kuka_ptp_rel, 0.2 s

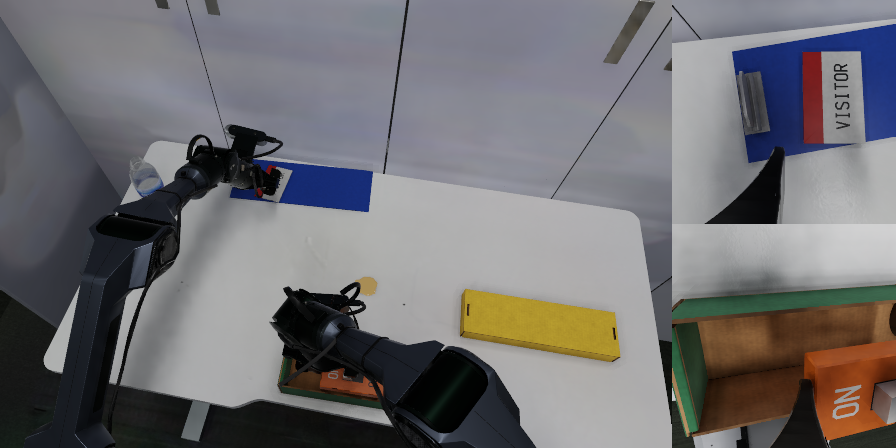R joints 57 140 -99 -10 64 62, 240 26 106, -1 -24 -97, 4 -97 24, 57. L joints -3 151 -118 -1 29 4, 607 280 101, 50 -5 -86, -9 -100 0, 85. Camera 17 -16 958, 51 10 -85, 19 -98 0

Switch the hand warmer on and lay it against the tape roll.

R: PTP_REL {A1 0.02, A2 0.03, A3 0.01, A4 -0.05, A5 -0.03, A6 0.03}
R: GRIP(51.5)
L: GRIP(84.9)
